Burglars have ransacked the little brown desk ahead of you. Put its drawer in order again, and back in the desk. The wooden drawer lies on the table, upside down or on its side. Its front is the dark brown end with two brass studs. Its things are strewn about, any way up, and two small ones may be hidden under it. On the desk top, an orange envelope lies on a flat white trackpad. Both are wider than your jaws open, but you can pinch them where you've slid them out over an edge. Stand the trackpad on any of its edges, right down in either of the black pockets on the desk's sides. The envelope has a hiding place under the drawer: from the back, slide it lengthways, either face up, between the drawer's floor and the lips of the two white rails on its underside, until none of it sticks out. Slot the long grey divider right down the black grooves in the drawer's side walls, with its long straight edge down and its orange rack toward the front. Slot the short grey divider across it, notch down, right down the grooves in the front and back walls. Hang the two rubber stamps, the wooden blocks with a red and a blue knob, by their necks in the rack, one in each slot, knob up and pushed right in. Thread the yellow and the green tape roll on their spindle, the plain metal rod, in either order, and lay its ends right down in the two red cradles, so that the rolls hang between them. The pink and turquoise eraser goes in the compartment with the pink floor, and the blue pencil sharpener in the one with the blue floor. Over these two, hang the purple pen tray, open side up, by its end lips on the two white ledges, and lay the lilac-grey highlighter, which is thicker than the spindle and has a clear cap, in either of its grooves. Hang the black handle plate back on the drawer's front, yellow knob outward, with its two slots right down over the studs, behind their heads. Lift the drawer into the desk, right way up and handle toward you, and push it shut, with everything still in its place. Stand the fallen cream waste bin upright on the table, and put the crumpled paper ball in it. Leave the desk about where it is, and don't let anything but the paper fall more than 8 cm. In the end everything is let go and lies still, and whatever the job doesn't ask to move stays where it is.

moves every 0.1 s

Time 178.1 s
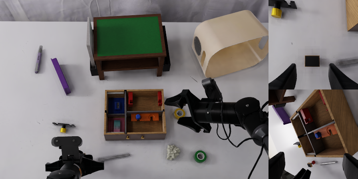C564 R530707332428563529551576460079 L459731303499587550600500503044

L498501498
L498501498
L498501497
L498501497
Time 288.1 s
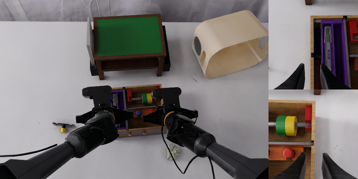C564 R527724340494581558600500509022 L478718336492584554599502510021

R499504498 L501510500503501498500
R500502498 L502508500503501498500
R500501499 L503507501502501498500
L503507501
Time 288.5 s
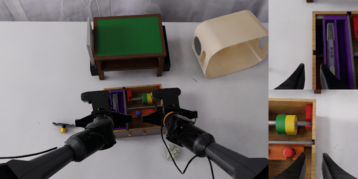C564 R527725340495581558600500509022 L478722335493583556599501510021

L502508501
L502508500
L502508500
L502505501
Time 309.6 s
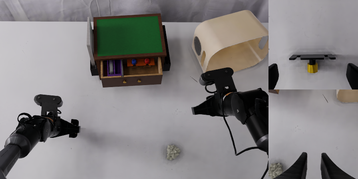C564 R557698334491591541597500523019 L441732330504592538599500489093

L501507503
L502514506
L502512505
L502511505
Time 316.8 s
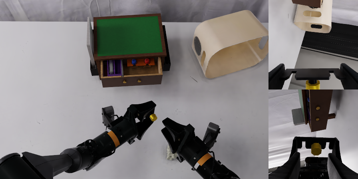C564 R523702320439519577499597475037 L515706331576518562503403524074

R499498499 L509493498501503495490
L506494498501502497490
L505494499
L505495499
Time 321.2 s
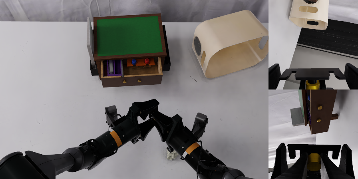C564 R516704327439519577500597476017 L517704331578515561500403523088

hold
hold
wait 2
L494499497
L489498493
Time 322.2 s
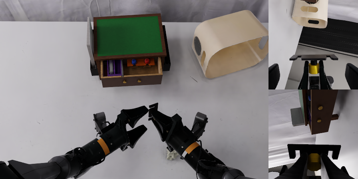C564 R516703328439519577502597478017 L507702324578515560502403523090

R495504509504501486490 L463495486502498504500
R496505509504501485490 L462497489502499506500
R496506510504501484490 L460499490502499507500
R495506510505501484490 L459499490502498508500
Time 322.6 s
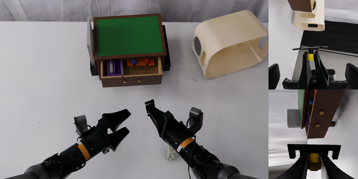C564 R514704331443524579518597483017 L494699321577517562506402518090

R495506510505501483490 L458502496502498509500
R495506510505501482490 L457504503502498510500
R496505510505501483490 L461505506502498510500
R496505510505501484490 L468509516502498510500
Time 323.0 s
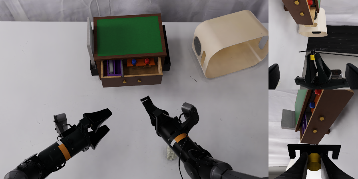C564 R512705335449529581534593489017 L481699322574521564516402514090

R496505510505501484490 L473512526502498510500
R495505509504501484490 L478511532503498509500
R495505509504501483490 L484511537503498509500
R495505509504500483490 L488512540504498508500
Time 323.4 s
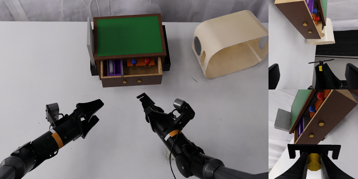C564 R510706338456532584550586493017 L475703333570526566525404511090

R496504509505500484490 L489512541503498508500
R495504511506501481490 L492510528502498506500
R494504513507501479490 L494506514501498504500
R493504514507501477490 L496505505
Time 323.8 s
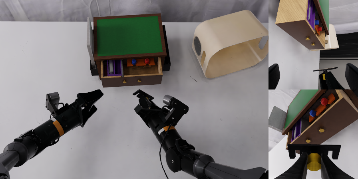C564 R508707342463534587566575499018 L473705340569527567530405508090

R493505514507501476490 L496504504
R492504514507501476490 L496504504
R493503515508501476490 L496504504
R494501515509502476490 L497503503
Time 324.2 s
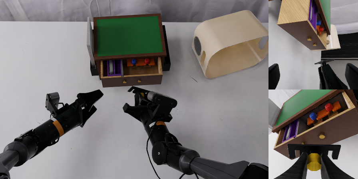C564 R506709347472536589582557503018 L473705340568528567531405508090

R494500515509502476490 L497501503
R493500515509502477490 L498500502
R493499515509501477490
R494499514508501478490
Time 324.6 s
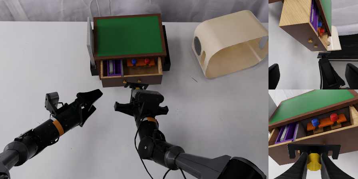C564 R503710352483533593595531506018 L472706341567529568531405509090

R495499512507501481490
R495499510506501484490
R497498507504501490490
R497498506504501491490
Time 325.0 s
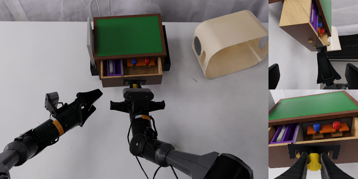C564 R501711355489530595599515507018 L472706341567529568531405509090

R497498506504501490490
R496498507505500489490
R495498507505500488490
R497498505504500492490
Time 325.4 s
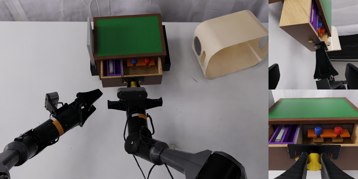C564 R500711358493527596600503507018 L472706341567529568531405509090

R498497502502500496490
R500497501
R500497501
R499497500
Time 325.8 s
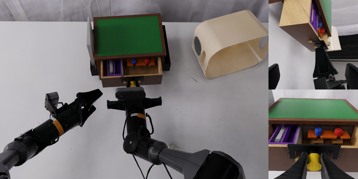C564 R500711358494526596600500507018 L472706341567529568531405509090

R499497500
R500498500
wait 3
R500500503
R501501506
R501501507
R500503508
R501505509
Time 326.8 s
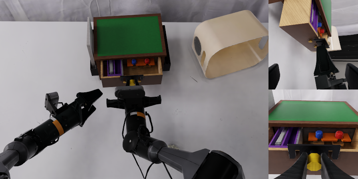C564 R500710359494525597600500507018 L472706341567529568531405509090

R501507507
R501508505
R500509503
R500509503
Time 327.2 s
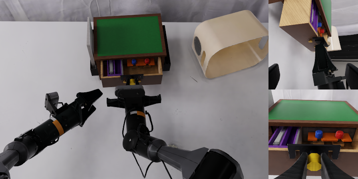C564 R500712360494525597600500507018 L472706341567529568531405509090

R500511503
R501511503
R501511502
R501512502
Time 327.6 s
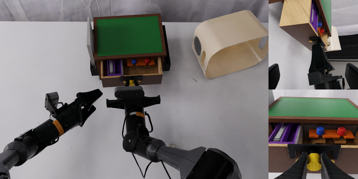C564 R499714360493525597600500507018 L472706341567529568531405509090

R501511502
R501513501
R501515501
R500516500
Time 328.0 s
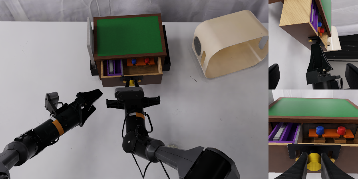C564 R499714361494523597600500507018 L472706341567529568531405509090

R501518500
R500520500497500500490
R500520499497500500490
R500518499497499499490
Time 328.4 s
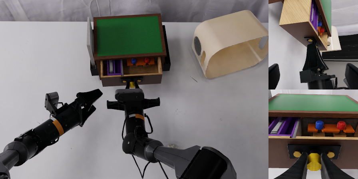C564 R499718361494524597600500506018 L472706341567529568531405509090

R500512499
R500508499
R500508499
R500508499
R500508499
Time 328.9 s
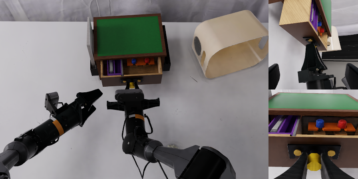C564 R499718361494524597600500506018 L472706341567529568531405509090

R500508499
R500507499
R500506499
R500506499
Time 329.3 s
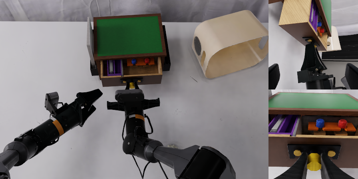C564 R499718361494524597600500506018 L472706341567529568531405509090

R500505499
R500505499
R500505499
R500505499
R500504500
R500502510
R500501520
R500499528
R500498533
R501498525
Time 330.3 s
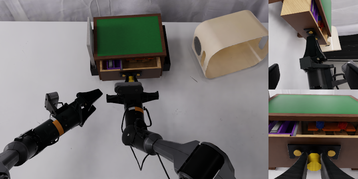C564 R499718367493524597600500507017 L472706341567529568531405509090

R502499522
R502499520
R502499521
R502498517
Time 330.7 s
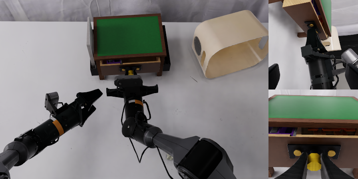C564 R498718373493524597600500507017 L472706341567529568531405509090

R502498515
R502498514
R502499514
R502499511
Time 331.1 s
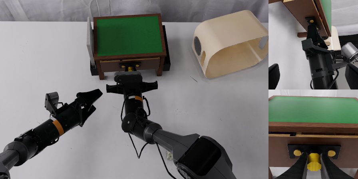C564 R498718376493524597600500507017 L472706341567529568531405509090

R502498511
R502498512
R502498512
R503499509
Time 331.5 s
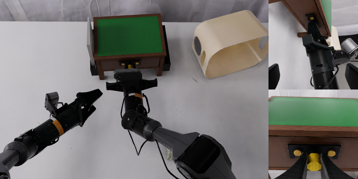C564 R498718378493524597600500507017 L472706341567529568531405509090

R503499507
R503499506
R503499506
R503499506
R503498506
R503499506
R503499506
R501499504499501500515
R500500502500500500515
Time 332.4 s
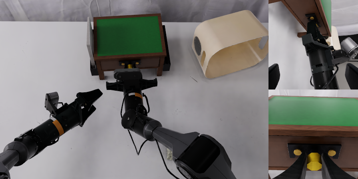C564 R497720378492527596600500508025 L472706341567529568531405509090

R500500502500500500512
R503490503503502501500
R504480495504502501500
R505477486504503501500
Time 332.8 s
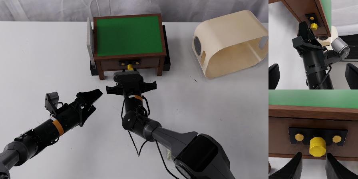C564 R498724376491531595599498510032 L472706341567529568531405509090

R507473475505503503500
R508467469506503505500
R521467476507506511500
R534467485508508515500
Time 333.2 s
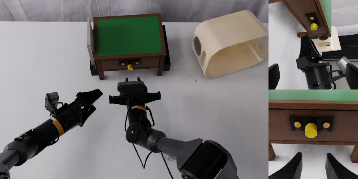C564 R501722366491532594600503508032 L472706341567529568531405509090

R535469494509508515500
R539470497509509516500
R542469498510509518500
R537470499509508517500
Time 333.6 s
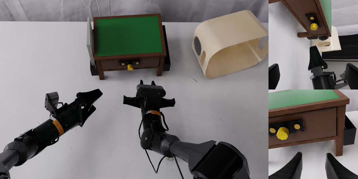C564 R512720363494529595599517501032 L472706341567529568531405509090

R539469500510508518500
R541469500510509518500
R536470500509508516500
R537470501510508517505
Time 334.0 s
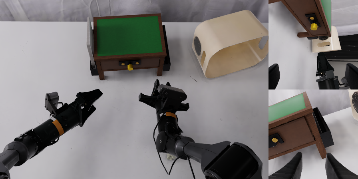C564 R525717361498526597593536493033 L472706341567529568531405509090

R540470502510508518505
R535471503510507516500
R537471504510508517500
R539470505510508518500
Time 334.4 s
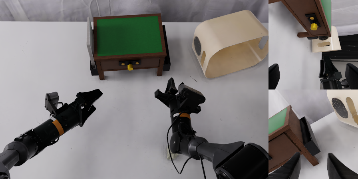C564 R537715361501524597584552486036 L472706341567529568531405509090

R533471505510507515500
R535471507510507516500
R538471509510508517500
R531472508510507515500
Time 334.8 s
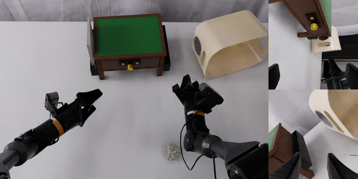C564 R548713363505522597572567481036 L472706341567529568531405509090

R533472510510507516500
R536472512510507517500
R531473511509506514500
R531473513509506515505
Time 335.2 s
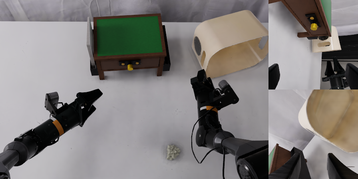C564 R559711366509520597557579478037 L472706341567529568531405509090

R533473516509507516505
R529473515509506513500
R530471518510507514500
R533470522510507516500
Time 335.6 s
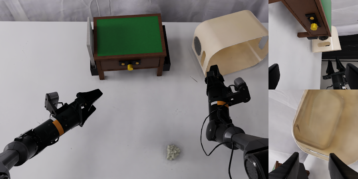C564 R567710369513521597544586475040 L472706341567529568531405509090

R528471520510506514500
R529473521509506514500
R528475521508506513500
R528475521508506512500
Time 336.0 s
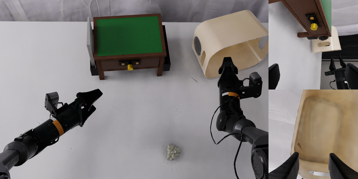C564 R578707375517521596524594475040 L472706341567529568531405509090

R519477515508504508500
R516477514508503506500
R515477514508503505500
R515476514508503505500
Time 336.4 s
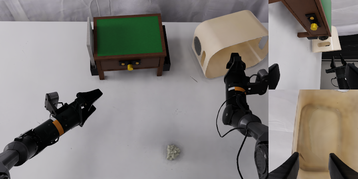C564 R583707378519522596514596475040 L472706341567529568531405509090

R514476512508503505500
R512477511508503504500
R511477510508503503500
R510477510508502502500
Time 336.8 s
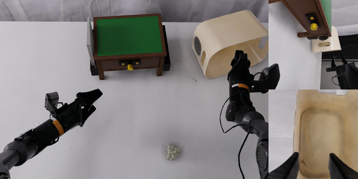C564 R586706380520522595507597476040 L472706341567529568531405509090

R510476510507502502500
R510476510507502502500
R508476508507502501500
R505477507507501499500
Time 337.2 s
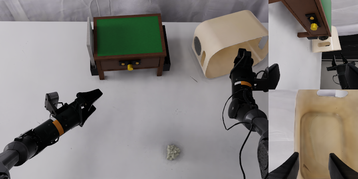C564 R588706382521523595503597476040 L472706341567529568531405509090

R504478506507501498500
R503478506508501498500
R503477505508501498500
R503476505508501498500
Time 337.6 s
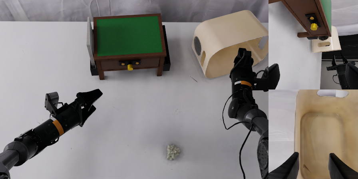C564 R588705382521522595504597477040 L472706341567529568531405509090

R503479504507501498500
R502484503505501499500
R502489501503500499500
R502493500
